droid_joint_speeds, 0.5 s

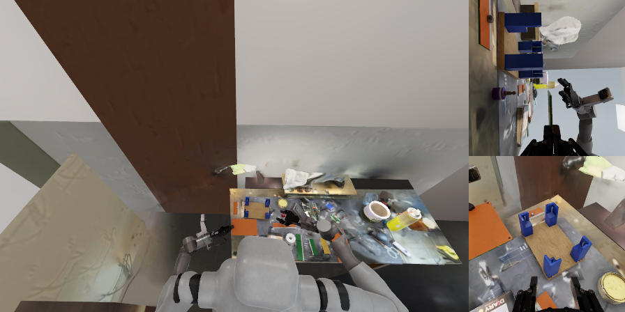R joints -15 65 -2 -119 39 23 32, 389 -175 147, 47 69 -55, 84 -54 3, 44. L joints 21 27 2 -97 -90 56 -31, 333 105 90, 44 -90 3, -1 2 100, 3. Camera -63 66 1197, 65 3 -76, 4 -100 -1

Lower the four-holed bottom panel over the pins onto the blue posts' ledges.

[-0.11, -0.07, 0.19, 0.00, 0.08, 0.03, -0.09, 0.37, -0.87, -0.10, 0.45, 0.48, -0.40, 0.00, 0.50, 1.00]
